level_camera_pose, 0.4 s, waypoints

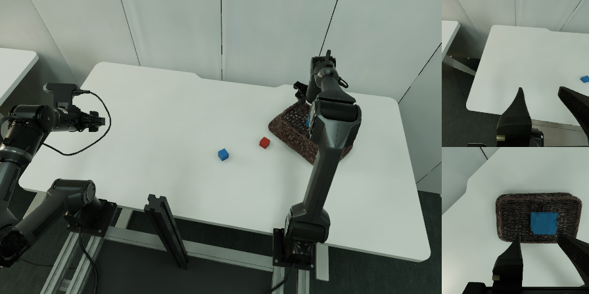R 317 757 694, 14 98 17, 67 3 -74, 72. L -389 630 535, 3 78 63, 100 0 -5, 69. Camera 915, 0 82 57, 100 1 0
R579689424514598517567503426072 L403657384503578563600500495069

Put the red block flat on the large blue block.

R542703411522594524574500433072 L403657384503578563600501495070
